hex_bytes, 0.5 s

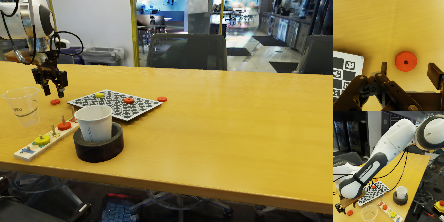R -432 314 796, -1 100 1, -94 -1 34, 60. Camera 349, 0 44 90, 100 1 0

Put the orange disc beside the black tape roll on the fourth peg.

7FE7F88BF800800800485
